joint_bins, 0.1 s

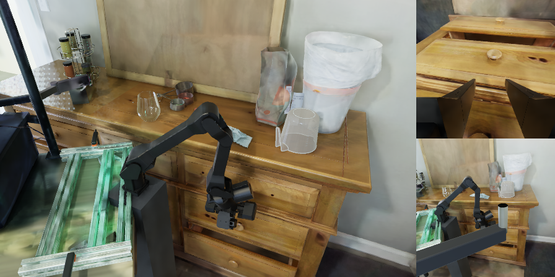R joints -64 145 46 30 -23 115, 208 -277 -258, 49 -13 -86, -4 98 -18, 43. Camera -513 -507 591, 75 36 -56, 43 -90 0

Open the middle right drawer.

129 147 142 131 129 130 167
